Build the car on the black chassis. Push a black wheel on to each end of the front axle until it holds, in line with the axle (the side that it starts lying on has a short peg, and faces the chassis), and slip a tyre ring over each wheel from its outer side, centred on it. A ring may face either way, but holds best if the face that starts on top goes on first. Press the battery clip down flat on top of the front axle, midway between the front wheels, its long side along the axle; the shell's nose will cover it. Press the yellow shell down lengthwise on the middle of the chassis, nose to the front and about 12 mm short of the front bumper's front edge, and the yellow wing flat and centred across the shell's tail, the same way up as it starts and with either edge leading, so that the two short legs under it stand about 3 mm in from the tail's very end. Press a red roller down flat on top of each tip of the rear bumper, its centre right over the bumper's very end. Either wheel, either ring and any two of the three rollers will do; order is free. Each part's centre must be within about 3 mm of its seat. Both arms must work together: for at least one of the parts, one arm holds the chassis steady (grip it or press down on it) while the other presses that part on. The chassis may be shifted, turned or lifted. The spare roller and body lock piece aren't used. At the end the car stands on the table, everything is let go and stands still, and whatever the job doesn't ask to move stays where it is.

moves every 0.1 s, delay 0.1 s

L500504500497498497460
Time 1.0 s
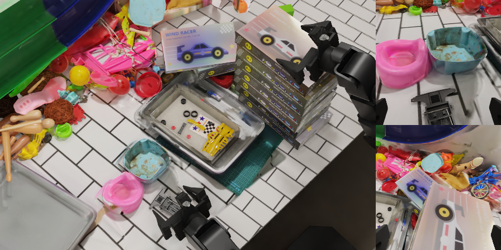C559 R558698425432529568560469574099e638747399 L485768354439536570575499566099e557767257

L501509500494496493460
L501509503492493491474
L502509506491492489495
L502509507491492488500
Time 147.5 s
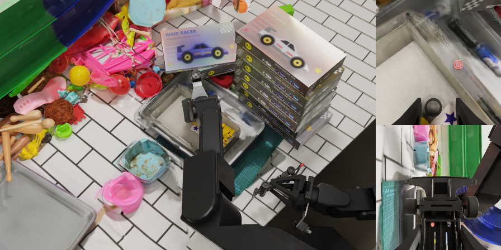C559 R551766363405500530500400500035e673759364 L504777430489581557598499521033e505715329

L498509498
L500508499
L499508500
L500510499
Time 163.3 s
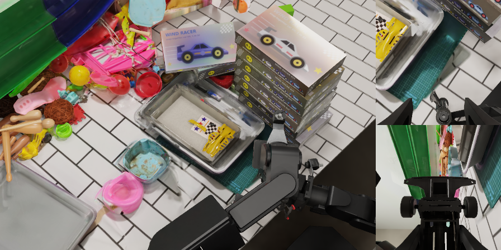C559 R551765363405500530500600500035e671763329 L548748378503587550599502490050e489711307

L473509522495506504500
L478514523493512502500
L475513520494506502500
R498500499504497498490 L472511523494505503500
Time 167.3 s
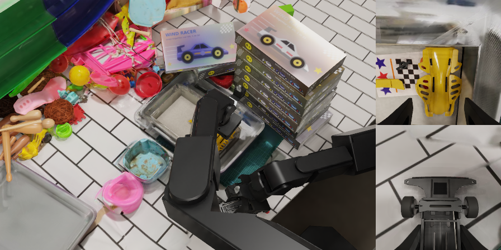C559 R525781351439577481470500595035e626750393 L521772407510598514578501438050e499696331

R500509497
R500507496
R501508496
R500508495
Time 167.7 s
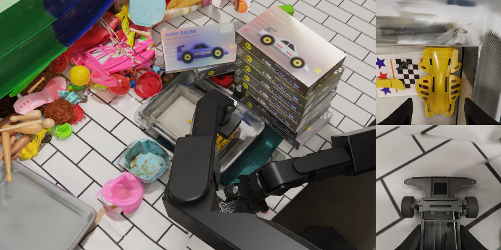C559 R525783352439577481470500595035e626750393 L521772407510598514578501438050e499696331

R501509494
R501506494
R501503494
R501502493500500500521
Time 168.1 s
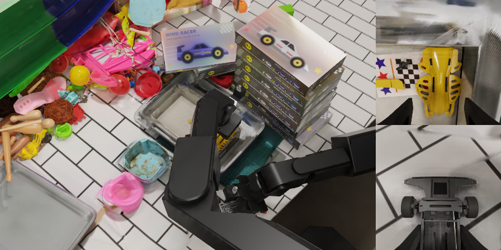C559 R525785352439577481471500596035e626751393 L521772407511598514578501438050e499696331

R501502494500500500521
R501501492499499500520
R501501492
R501501493
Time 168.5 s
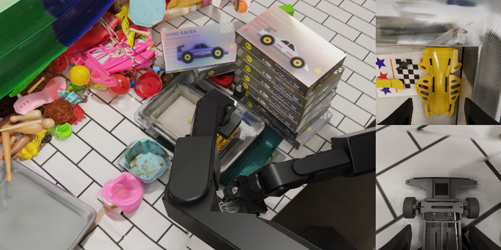C559 R525785352439577482471499596055e626751392 L521772407511598514578501438050e499696331

R501501496
R501501498
hold
hold
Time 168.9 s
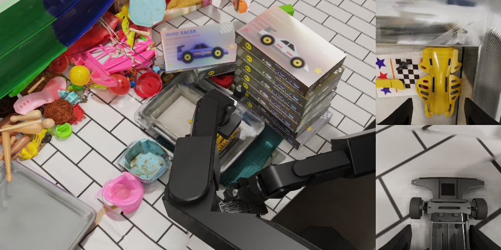C559 R525785351439577481470500596055e626751392 L521772407511598514578501438050e499696331

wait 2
R500498500 L500503499
R500496500 L501507498
R500495500500500501533 L501516498500501500500
R499494500500500501533 L501522497499502500500
R499496501500500501520 L500525498
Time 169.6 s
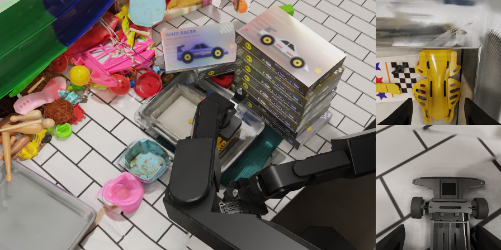C559 R525785350439577481470500595076e626751392 L522775407511598515577501437050e499698331

R499497501 L500523501
R499497502 L499516501
R494498501 L499507501
R490498501 L498501501
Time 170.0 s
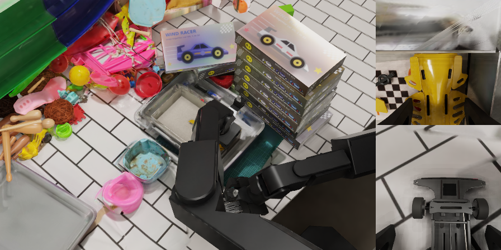C559 R525785350439577481470500595087e626751391 L522783406511598514577500436050e502701332

R487498501
R490500504
R491501506
R490502507
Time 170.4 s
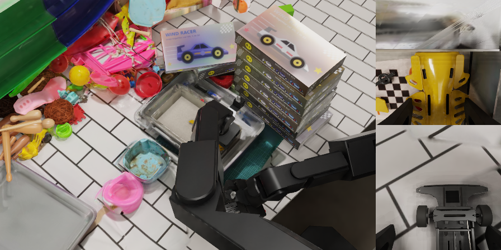C559 R523784348438576480470501595087e624752390 L522783406511598514577500436050e502702332

R487502507
R488503507
R490504508
R493505508
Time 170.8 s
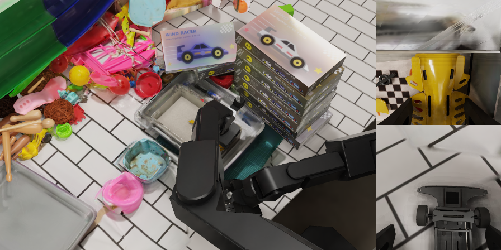C559 R520784348438575480469500595087e622752390 L522783407511598514577500436050e502702333

R496506508501502498500
R497506508501502498500
R497506508
R497506508
R497506508
R497506508
R497506508
R497506508
R497506508
R497506508
R497506508
R497506508
R500501505
R503497501
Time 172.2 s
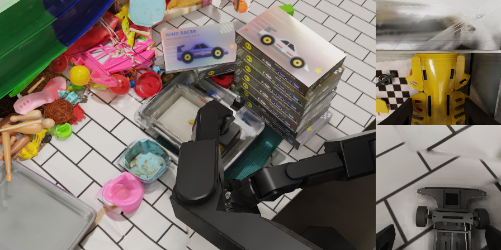C559 R519783348437575480470500595087e621752390 L522783407511598514577500436050e502702333

R502495503501501499509
R499493505500500500509
R497495510500501500505
R496497513501503501500
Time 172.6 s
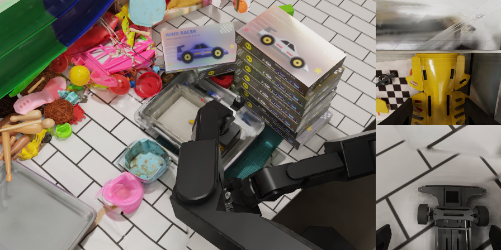C559 R520783347439577481471501596095e621752390 L522783407511598514577500436050e502702333

R497497512501503501500
R498498510
R493500508
R490502506
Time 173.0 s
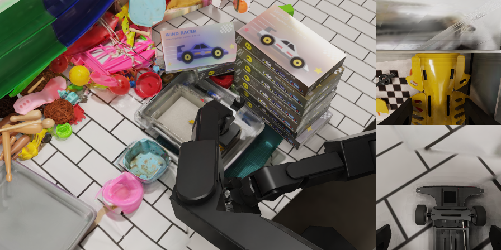C559 R520783348439577481472501596095e620752389 L522783407511598514577500436050e502702333

R489504506
R490501505
R490500506
R489500507
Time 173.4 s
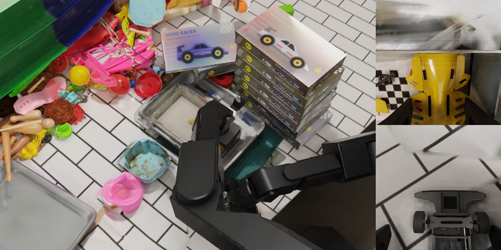C559 R518784348439577481473502596095e619752388 L522783407511598514577500436050e502702333

R488500506
R486499506
R489498507
R492498508
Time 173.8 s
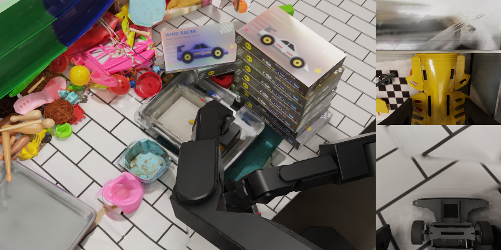C559 R516785347439577481473503596095e617752388 L522783407511598514577500436050e502702333

R494498508
R494497508
R494497508
R496497506
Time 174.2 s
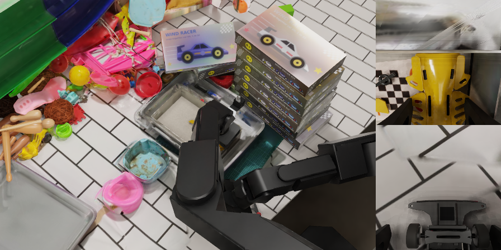C559 R515785348439577482473502596095e617752388 L522783407511598514577500436050e502702333

R498499502
hold
hold
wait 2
R500500500500500500476 L500500500501500500460
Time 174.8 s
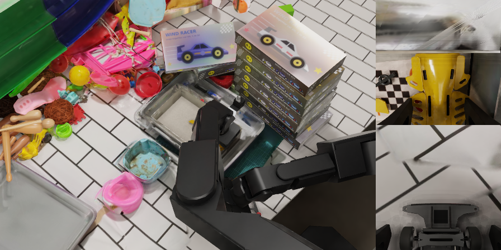C559 R514785349438577482473501596095e616751388 L522783407511598514577500436050e502702333

R500500500500500500476 L500500500501500500460
R500500500500500500487 L500500499500500500464
L500500499500500500474
L500500500500500500474
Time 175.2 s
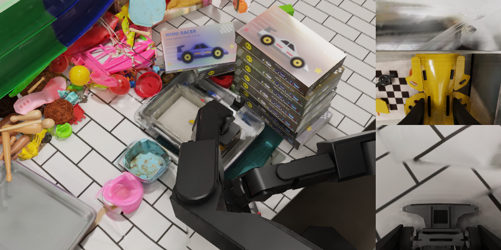C559 R514785349438577482473501596070e616751388 L522783407511598514577501436027e502702333

L500500500500500500474
R500500500500500500495
R500500500500500500495
hold
hold
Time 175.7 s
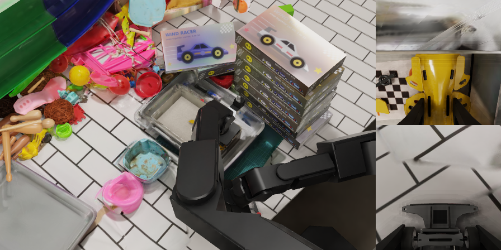C559 R514785349438577482473501596066e616751388 L522783407511598514577501436027e502702333

hold
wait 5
R500500501500500500527 L499498500
R500500500500500500527 L498497501
R500500500500500500516 L498496501
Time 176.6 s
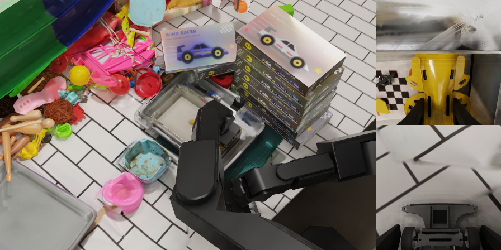C559 R514785349438577482473501596083e616751388 L522783407511598514577501436027e502702333

L497494502
L496491503
L496487504
R500496500 L495483505
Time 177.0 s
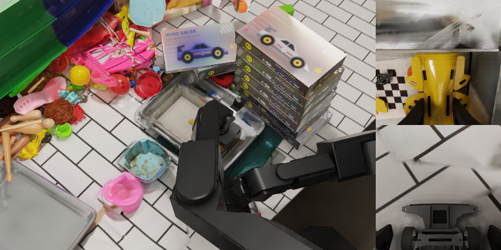C559 R514785349438577482473500596092e616751388 L522783406511599513577500436027e502701333

R500491500 L497480506
R501479500 L496478505
R502468499 L494476504
R513460503498500505500 L494472503
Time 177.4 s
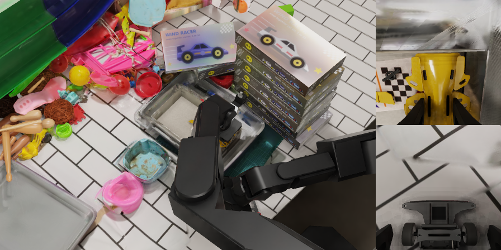C559 R515782349440578484473500596092e616750389 L522778407511599512576500435027e501699333

R525460509497501507500 L495470502
R537474514498501507500 L497470497502502500490
R542487514498502505500 L498473490502505499490
R545496507497501503500 L498475486502506499490
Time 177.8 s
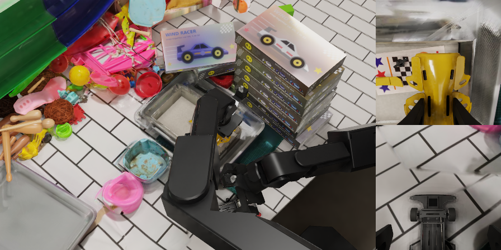C559 R522769354433572484474498597092e623749394 L522770405511599512575500434027e498695330

R533498501497500502500 L497481491502504500490
R532496505497501502500 L500486486502506500490
R535495506497501504500 L503489477501508499490e485501478
R545498508497501503500 L500490468501509500490e481502471
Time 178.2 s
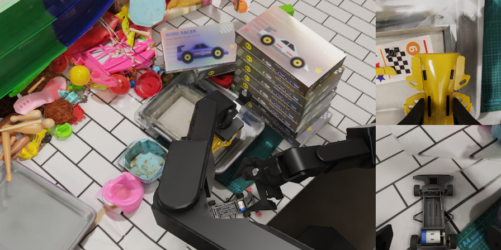C559 R533766356429568483475498597092e636749396 L522765399512599511569500428027e493692325

R535502506 L499493479502505499490
R532497504498500502500 L504500475500507499490
R534493504497500504500e544494498 L506501470500509499490
R547498508497501502500e556489498 L505502462500510499490
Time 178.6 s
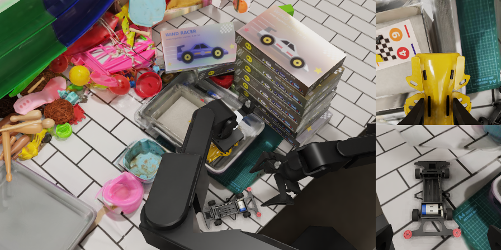C559 R544765360426565483476498597092e650747398 L522762390512599512561502421027e488692317

R535501506497502500500 L500503472499506499490
R530497504498501501500 L503504471499507499490
R530493504498500504500 L505503467500509499490
R540498506498500502500 L506503459500511499490
